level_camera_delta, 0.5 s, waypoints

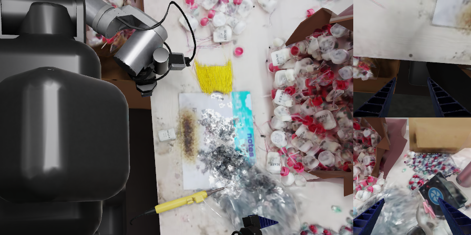R 248 1086 -101, 82 55 17, 21 -1 -98, 103. L -92 1201 338, -1 100 0, 17 0 -99, 61. Camera 1261, 0 98 19, 100 0 0

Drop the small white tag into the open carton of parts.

L571507352500492499501
